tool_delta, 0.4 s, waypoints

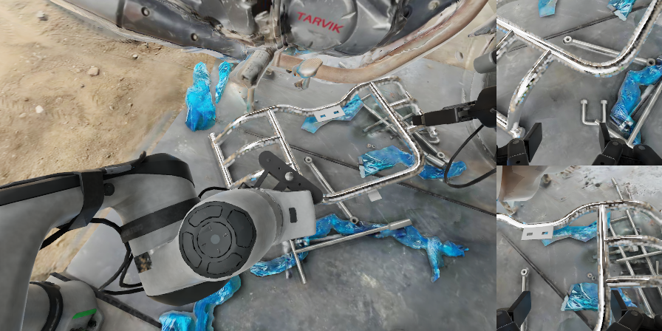R 405 469 372, -32 83 46, 92 17 34, 89. L 60 550 191, 26 88 40, 76 7 -65, 68. Camera 697, 0 88 47, 100 0 0

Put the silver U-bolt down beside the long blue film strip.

R482499498500497503501 L491526559493497502499
